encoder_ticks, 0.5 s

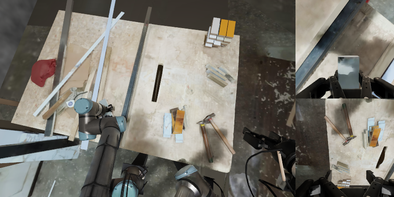R joints 45 -126 111 -95 -70 -40, 375 -269 422, 46 1 -89, 1 100 2, 87. L joints 104 -83 127 -136 -90 -20, 394 451 69, 3 2 -100, -57 82 0, 51. Camera 330 97 935, 22 10 -97, 14 -99 -7
2555,612,3313,970,1250,1588,87,3235,1101,3492,506,1029,1817,51

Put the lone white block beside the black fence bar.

2555,612,3313,970,1250,1588,87,3180,1297,3218,582,1029,1807,11
